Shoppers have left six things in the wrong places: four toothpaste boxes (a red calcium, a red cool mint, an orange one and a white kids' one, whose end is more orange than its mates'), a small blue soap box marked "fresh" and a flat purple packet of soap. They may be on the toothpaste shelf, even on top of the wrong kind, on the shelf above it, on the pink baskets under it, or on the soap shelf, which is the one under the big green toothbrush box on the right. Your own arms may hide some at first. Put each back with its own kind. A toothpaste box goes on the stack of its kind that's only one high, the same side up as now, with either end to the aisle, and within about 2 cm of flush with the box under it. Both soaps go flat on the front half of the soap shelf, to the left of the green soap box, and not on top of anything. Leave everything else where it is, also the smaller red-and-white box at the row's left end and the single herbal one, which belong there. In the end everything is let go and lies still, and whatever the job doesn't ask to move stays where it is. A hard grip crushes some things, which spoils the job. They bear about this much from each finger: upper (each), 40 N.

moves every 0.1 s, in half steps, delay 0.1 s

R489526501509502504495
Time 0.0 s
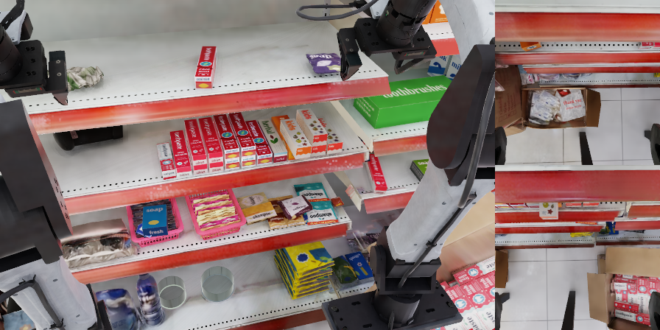C539 R553581409490590542597501522098 L420579377489587548597498525098

R478550505516502508495
R471584501529504509490
R466600497541508510490
R465620491545508511490
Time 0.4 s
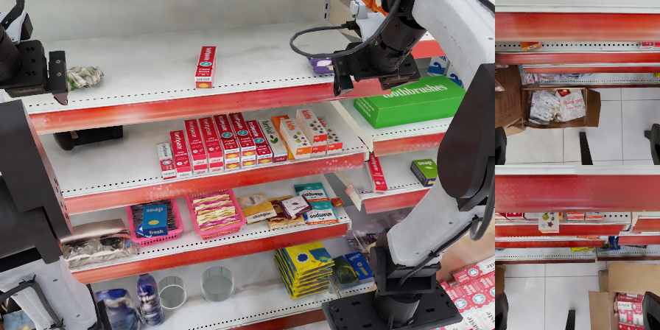C539 R550593412487583554597500523088 L420579377489587548597498525098

R467630494545510511490
R470632496543510511490
R472630497539508510490
R476614498533508508490
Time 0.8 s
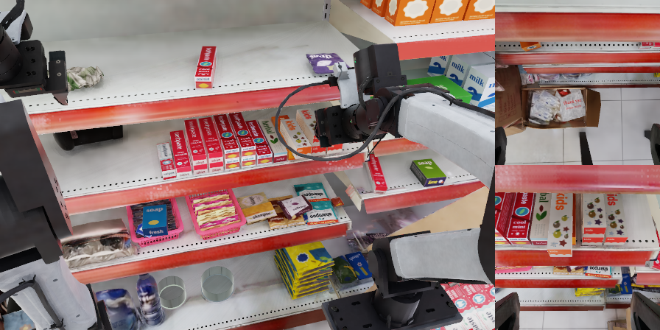C539 R542615413481561577597499524072 L420579377489587548597498525098

R477604500527506507490
R481584510521506507492
R484578513514504503500
R488558530510504502500
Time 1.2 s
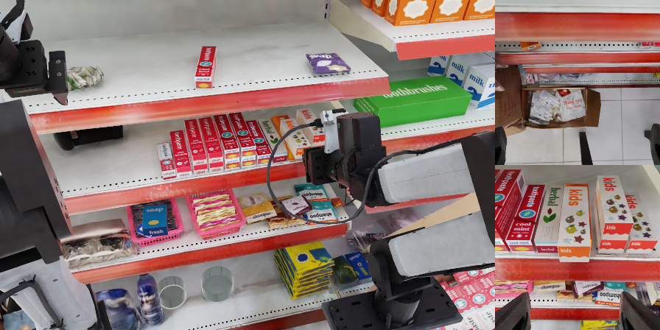C539 R536631415478543588597499525059 L420579377489587548597498525098

R492540547508504502500
R497522536
R499504520
R497478520509502504500
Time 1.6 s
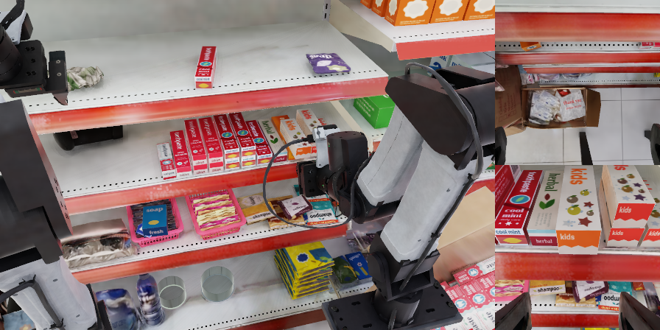C539 R534641418478542588597499525059 L420579377489587548597498525098

R497472520511502505500
R497478518507502504500
R498480516507502504500
R498480516507502504500
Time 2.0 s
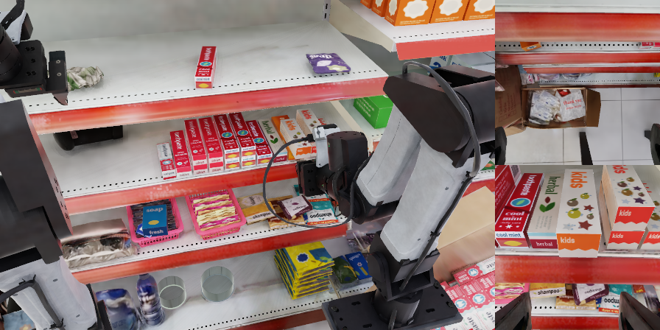C539 R534640419478541589597499525059 L420579377489587548597498525098

R500484515
R502492509
R501496504
hold
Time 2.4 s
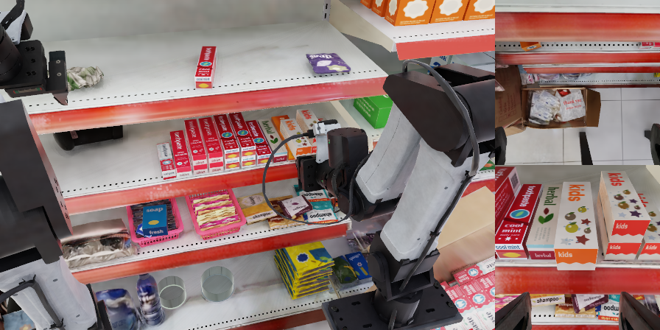C539 R534638421478538590597499524059 L420579377489587548597498525098

hold
R499506520506502500500 L490522506510498501495
R496514538514504502500 L481542512518496501495
R497528543511504499500 L470572513532490504490
R498534539507504498500 L464588513542486507490
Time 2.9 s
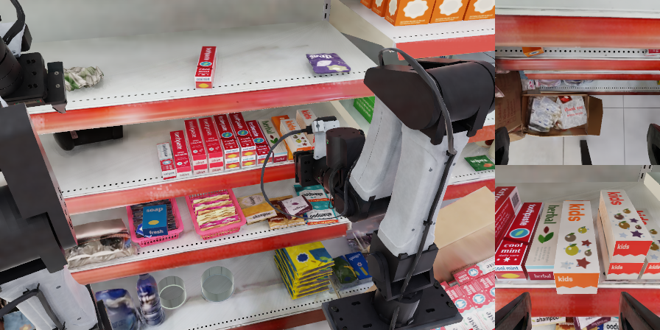C539 R533637426478530593597500523059 L416585380486584553596499527093

R495522536507500498500 L462604511544484507490
R491514535506498500500 L460612510542484507490
R491510529 L462612511540484506490
R489510526 L463608509537486507490
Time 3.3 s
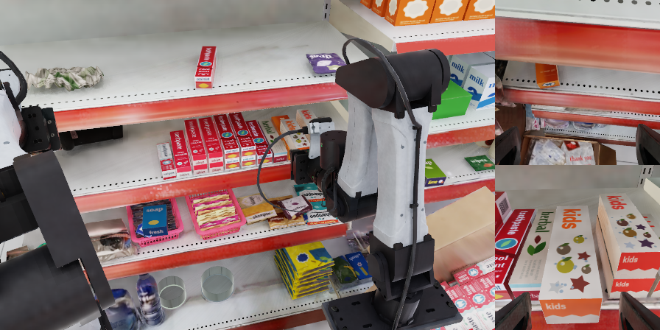C539 R532640433479525594598501522059 L407603384473564572593500536077

R493508513 L463598507533486508491
R498510501 L464594505529484507495
R500514494497498495495 L466592506521486505500
R497514495497498495495 L467592502517486504500
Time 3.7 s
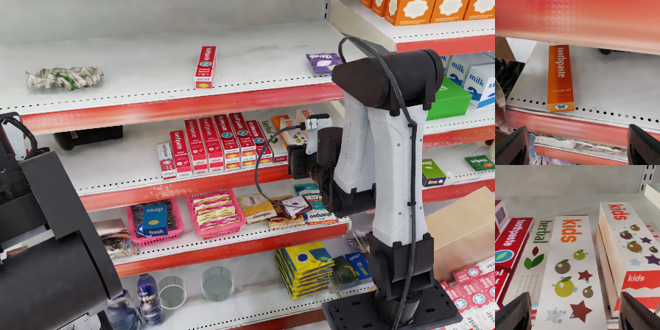C539 R531640436479523595598501522056 L399620388460540582590500543068

R498512493497498497490 L468582502516486504500
R497506495499498498490 L468580502514486503500
R495506495499496498490 L466576512514488503500
R495506495499496496490 L462574519511490505500
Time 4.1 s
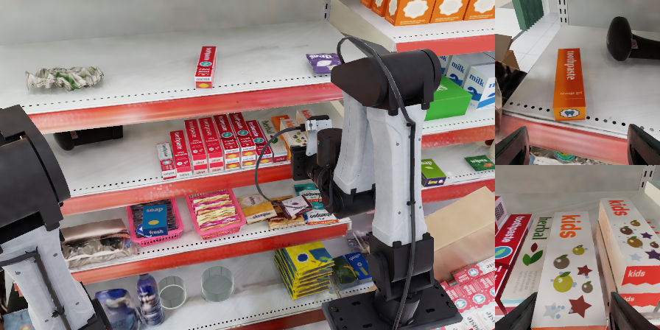C539 R531641436479524595598501522044 L394629390455527585588500547068

R493496480497494495490 L471568534506494501500
R492482465495492497490 L476556547502498500500
R501454455502488499490 L477516544
R504426452514484503490 L486494530505500503500
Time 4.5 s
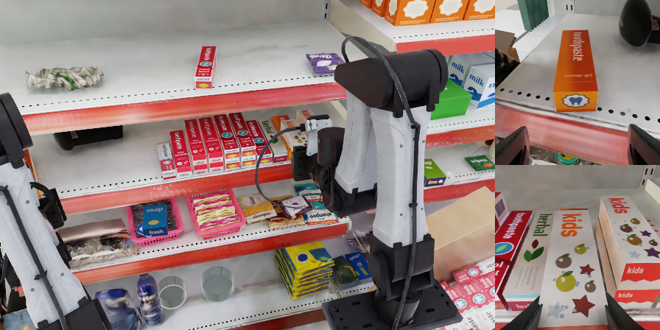C539 R531640434478526594597500523034 L391642395453526584587500549068

R522424464519482505490 L490486514
R542438474517482504495 L491488510
R580466485512488503495 L493488511
R603478493510492501495 L493488511
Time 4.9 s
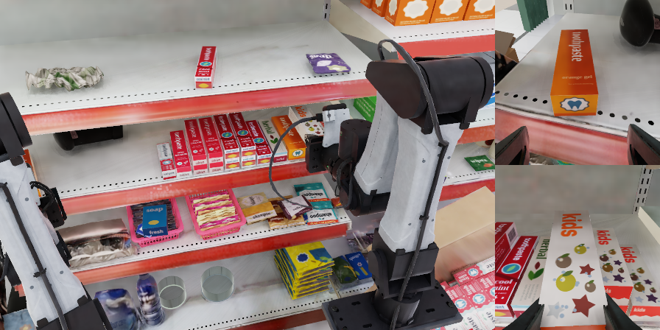C539 R539629431474516595596500526032 L390643396453526584587500549068

R601502501504496499505 L493488511
R581526504499498496500 L491488510
R543552511488496497500 L493488511
R519556521484496496500 L494490509
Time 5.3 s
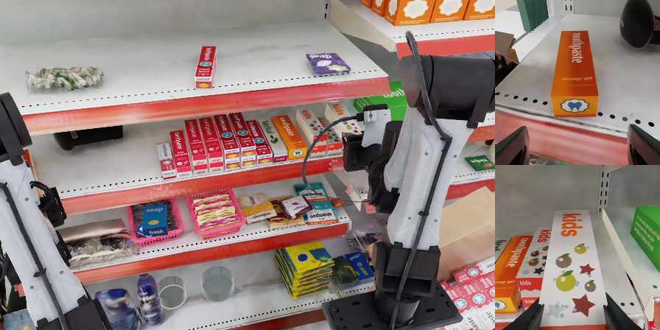C539 R558630433480516597598500521033 L390642396452525584587500549068

R489534536492494498500 L497494505
R473520549499494498500 L497498503
R478506536
R487500517
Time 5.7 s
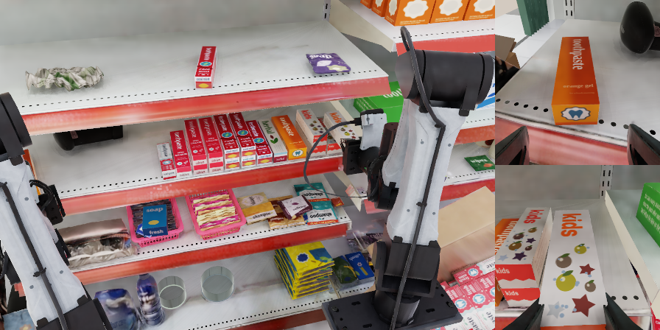C539 R557637438477521595597501524033 L389641397452524585587500549068

R500496506
R501496504
R499496504
R499496504
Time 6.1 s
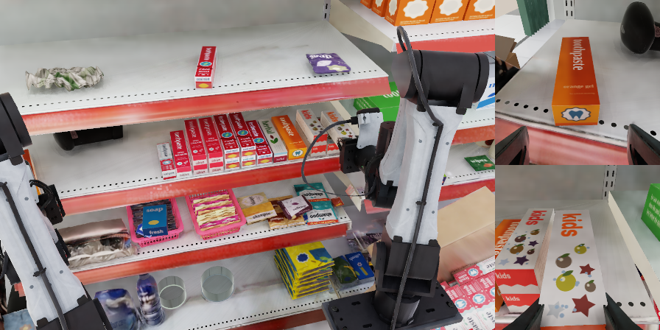C539 R557637439476521595597500524033 L389641397452524585587500549068

R499496504
R499496504
hold
hold
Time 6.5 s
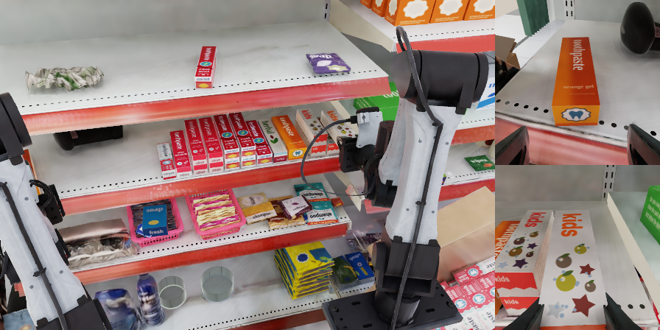C539 R557637440477520595597500523033 L389641397452524585587500549068

hold
hold
R496500516501504502500 L492512515
R492500531503510503500 L482526530498500501500
R489506536501508504500 L478534538
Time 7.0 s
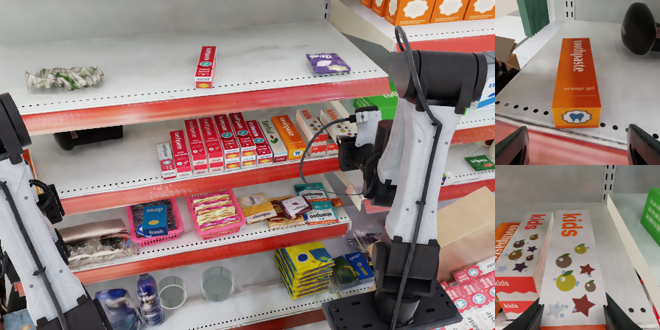C539 R556637441478519595597499523033 L388642399452523585587500549068

R492514533499506504500 L478532538496500499500
R497514526497504503500 L481522534
R497516522 L483514535
R497512518499502504500 L488518530
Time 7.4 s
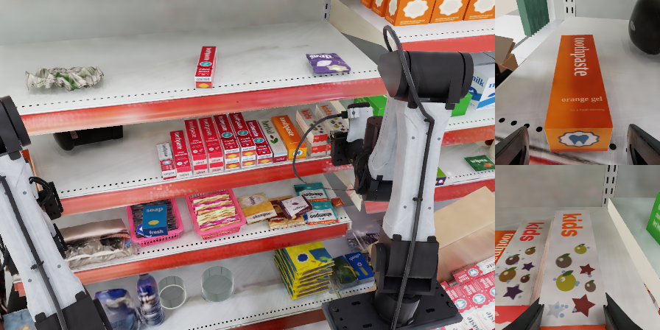C539 R554637447479518596598499521033 L384646405452523584587500550068

R497514514 L489522526
R499512506 L495522513
R499504504 L500518502
R501506502 L500508498499502498495
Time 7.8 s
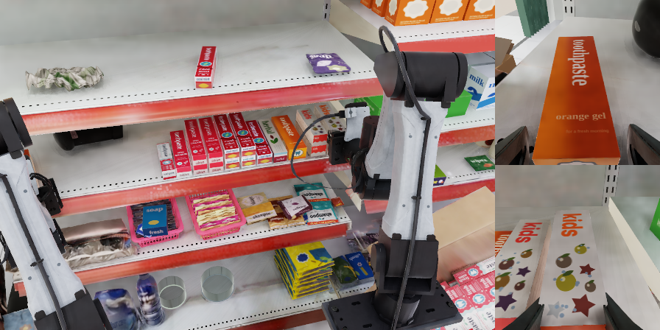C539 R553639449479518596598499521033 L382648409452523584587500550068

R502508500498500501500 L500508498498502500495
R500508498498500501514 L500508498498502500490
R500506498498500501508 L500504498498500500490
R500506498 L500502500498502500490
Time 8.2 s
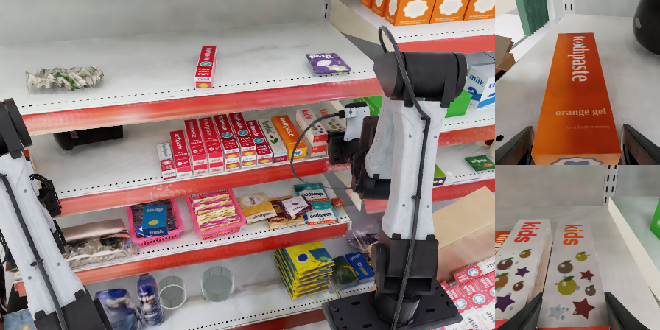C539 R553639449479518596598499521040 L382649409452524584587500550057

R500506498 L498502500500502500490
R507506481 L506490485498498500490
R515504467 L515480473497496497490
R513506450496496501500 L540466450497490497490
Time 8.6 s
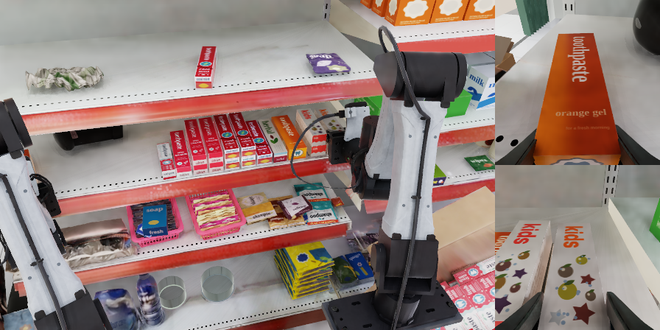C539 R553639449480518596598499521041 L382649409452524584587500550044

R513508439496496499500 L558448434500484500490
R518510437493494496500 L591440441503484503490
R525516436487494495500 L610434448507482504495
R546546440479500493514 L625438464509484504495
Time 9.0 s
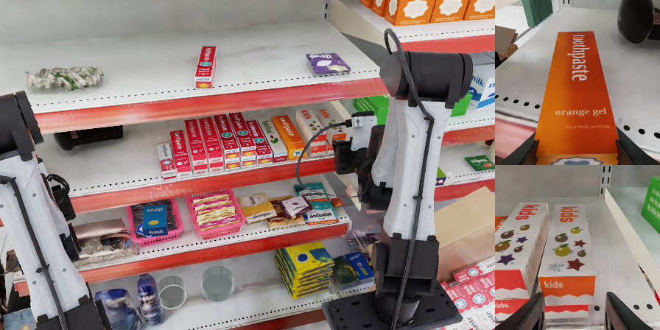C539 R557641441480522596598500520041 L396644401450528582585501552041

R561570445475502492514 L625444472511484505495
R577600456471508493507 L625448487512486503505
R584628462466510495500 L624454492512488503500
R588636477468516496500 L626452501516490504500
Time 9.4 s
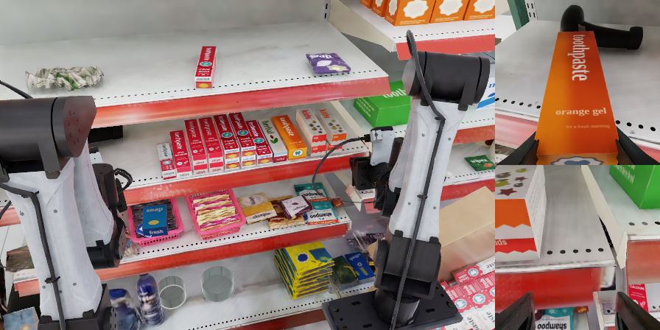C539 R570652435488534593599498513054 L423637401453524585588502548041

R593630493472520495500 L627454505516492502500
R588626502476520498500 L632454515516494502500
R585624505475522500500 L635450522516496500500
R566602515481518501500 L636456524515496498500
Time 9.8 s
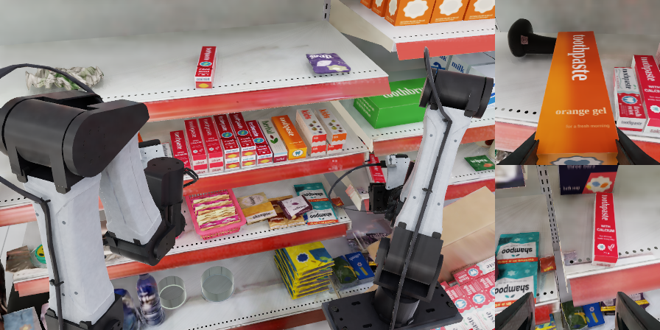C539 R585674435498548588600499503054 L451632405460519589591502541041

R548582523484516504500 L638468525511498499500
R519552538498506501500 L640476525508500500500
R498532547506500501500 L642478528508502500500
R491520529505498503500 L642482532507502498500
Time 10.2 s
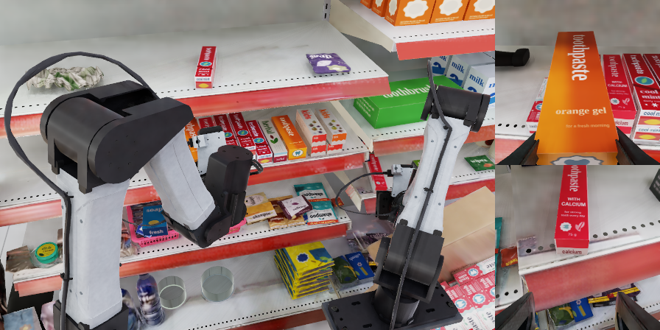C539 R593686442504551586600498496054 L479628411466515593594501534041

R487512509 L644486533505504497500
R493510494 L645494537504506493500
R496510491 L647502540502506490500
R496512491 L645522545497508489500
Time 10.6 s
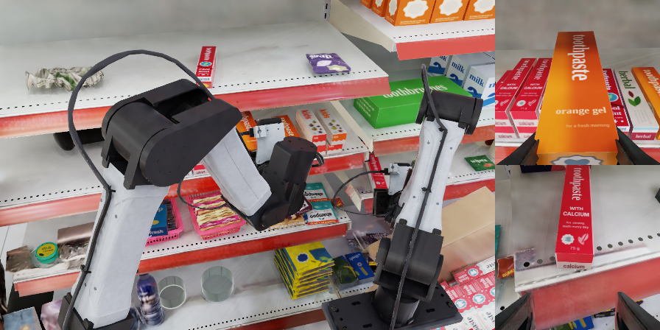C539 R592687445504549587600498497054 L506627418473515595596501527041

R496510491 L643538547493510488500
R496508493 L609542550490506489500
R497504495 L582544552489504493500
R497502495 L535524556498498493500
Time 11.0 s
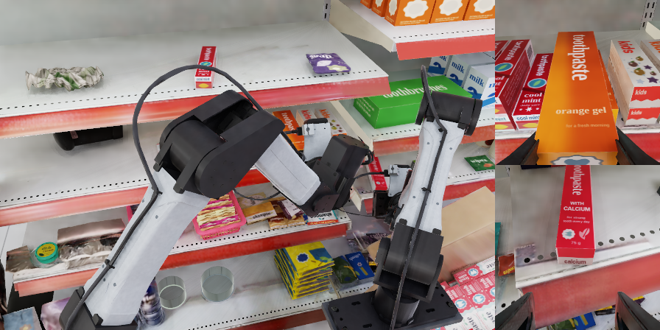C539 R592688445504550587600499496054 L529635426478522595598502522041

R497502497 L504508559503494495500
R495502497 L487498542502494499500
R497502497 L482492529502494499500
R497502497 L492490515
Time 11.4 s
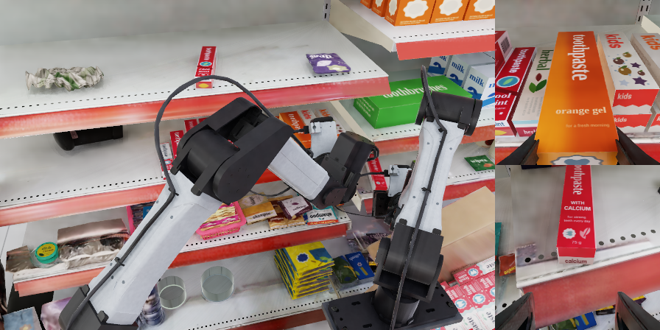C539 R592688445503550587600500496054 L532639433478523595597500523041

R497502497 L500492508
R497502497 L500492506
R499502496 L499494506
R499502496 L497496505
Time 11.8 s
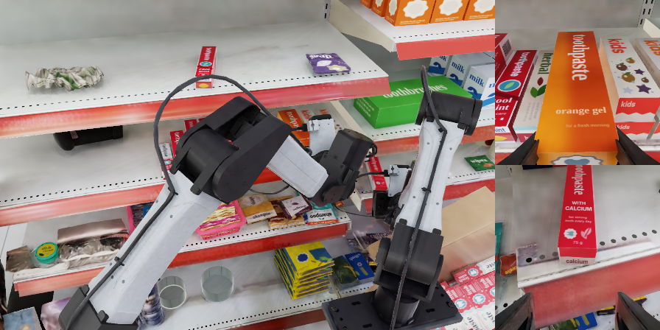C539 R591688445503550587600500497054 L531638434478523595597499523041

R499502496 L497498505
L497498503
L495500503
L496500501
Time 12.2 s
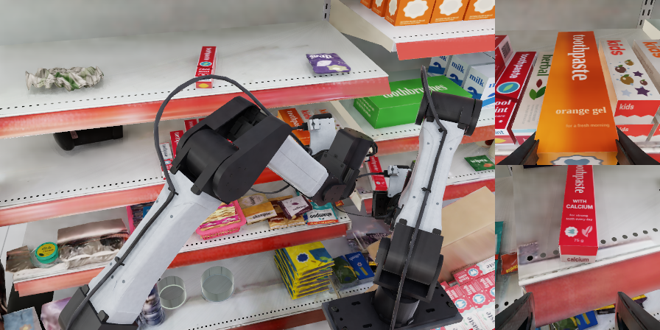C539 R591689444503550586600500497054 L532638434478523595597499523041

hold
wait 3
R503504521506504500500 L497496514503500505500
R506506543512508501500 L493494527506502510500
R509508560516508502500 L489500534504502507500
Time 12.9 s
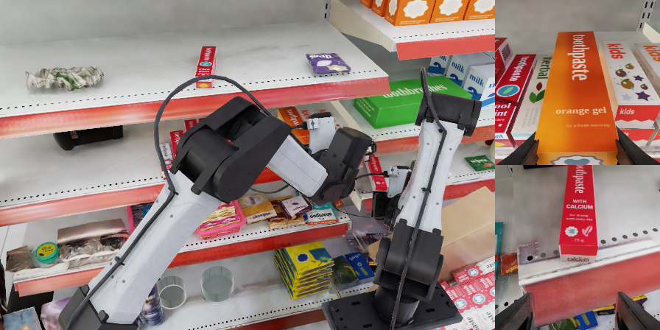C539 R591689445503549587600500497054 L531637435478521595597498523041

R511500569519508499500 L489506534500500506500
R512498565515508498500 L497510528
R512500557511506499500 L503510521
R510504548509504498500 L504510516
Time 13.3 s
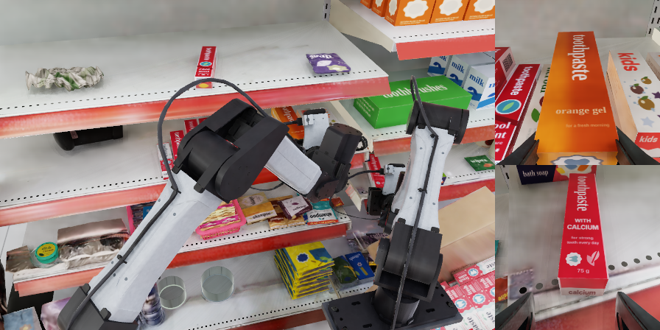C539 R591691454503542591600501496054 L528638441475519595597501525042

R510512542505504497500 L505510514
R507512529 L506506510
R508506518 L507502506
R510496517502506499495 L507500504
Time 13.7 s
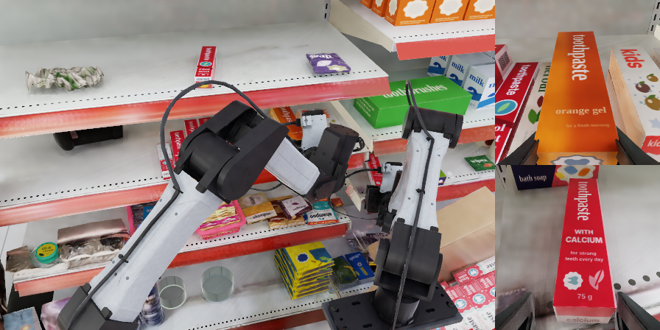C539 R591693458503540592600501497054 L528640442475519595597501525042

R512492518505506497495 L510498502
R510492517502506499490 L508500502500504498514
R510492517502504499490 L508500502500504498508
R510490517503504497490 L506504501
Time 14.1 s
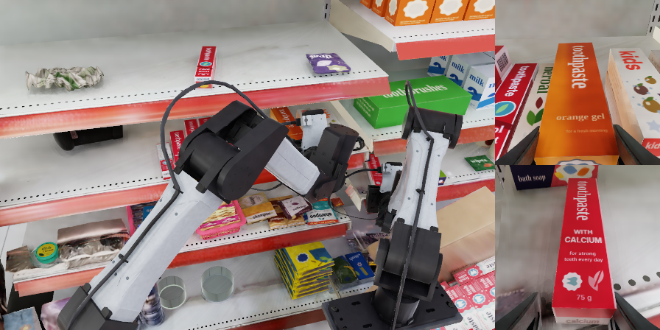C539 R591693458503540592600501496044 L528639443476518595597500525049

R508492517503504497490 L504506501
R507474498503498497490 L510506476500500500500
R503458478503490495490 L515506450500498498500
R493444447502480492490 L510504430
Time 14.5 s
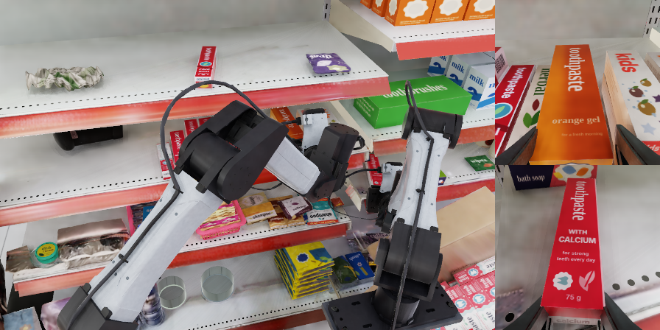C539 R591693457503540592600501496032 L529639442477518596597500524050

R487432431504470491490 L508502413499498496500
R479416414499468489490 L469482420496500491500
R467404403493468488495 L429454437498498485500
R447392400482474483495 L392440439496498483500
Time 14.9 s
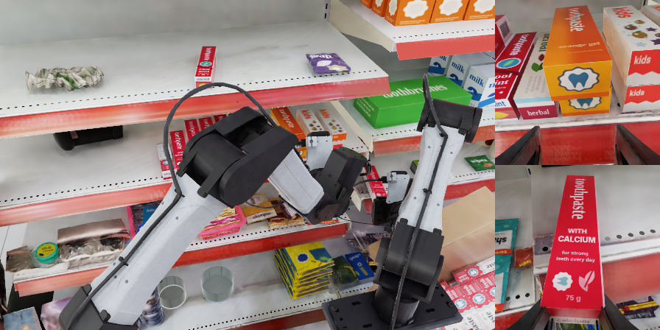C539 R588689440494548587600502506030 L528646430478523595598505521050

R433390400474480481495 L372444436492500483500
R425392398470486480505 L358460433487502486500
R424398400470492480500 L361468431486504488500
R429406407474500481500 L363472432486506490500
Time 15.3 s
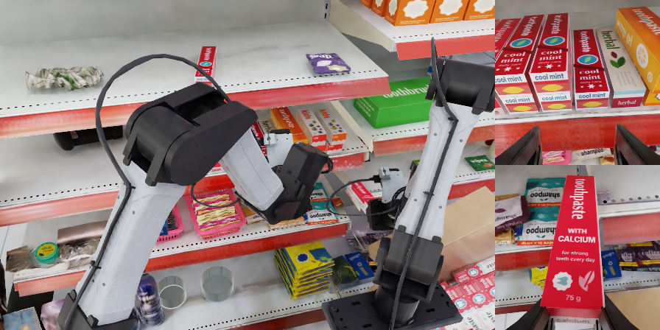C539 R574675418486568572599505516030 L506640420478530593598503522050

R433412415479506484500 L363476430484508492500
R438414428489516487500 L363480430484508492500
R442414438499524489500 L365484429483510496500
R434404458516530494500 L370492428480514497500
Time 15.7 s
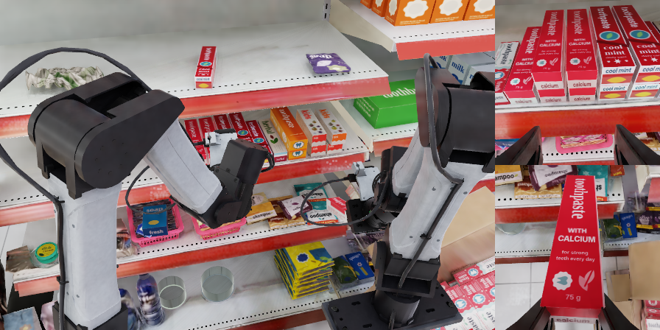C539 R557663399486582556598502521030 L481636410480539590598501522050

R426394473532534498500 L374496427480518499500
R418390489547534504500 L380496428480522497500
R417384503558534509500 L388496428482524497500
R396368519571528514500 L394496432484526496500
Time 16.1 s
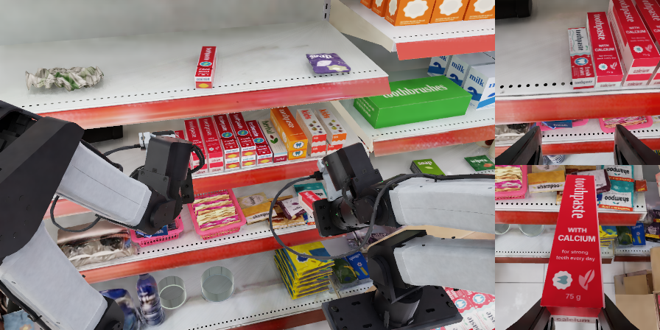C539 R537650390486576564597497525030 L455633399481548586598501521050

R377360522576522517500 L397496433486528497500
R361372528574514517500 L396492436490524498500
R354386531569508511500 L397486441492522498500
R353416541556506506500 L412492449492510498500
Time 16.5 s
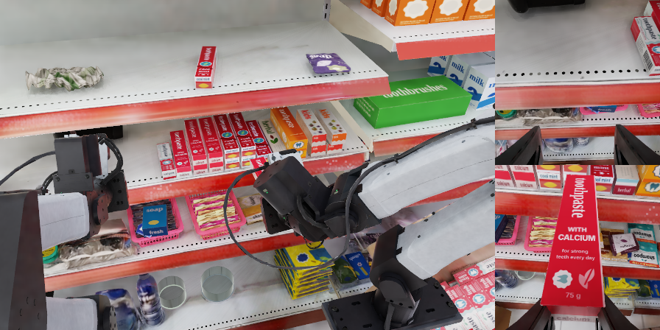C539 R507635390476548584595496530030 L426631387480557580597500524050

R348434552549504502500 L423484464496500499500
R357468577535506501500 L462476486
R363494591523506500500 L491482496504506501500
R395514587508508500500 L510492502504508499500
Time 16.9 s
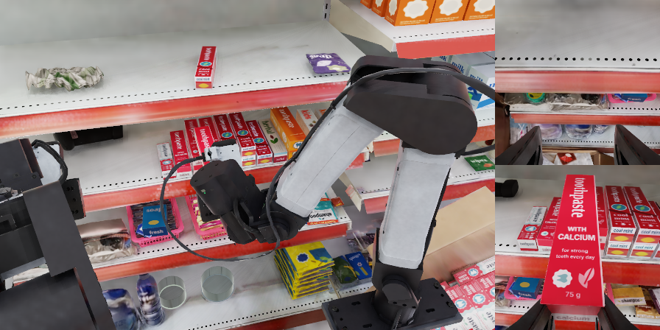C539 R482631398472531591595497530030 L415630382478559578596501527050

R420522579501510502500 L510492502504506501500
R441516563499508506500 L506492501
R451514556497506503500 L506492501
R467502558501506504500 L506492501
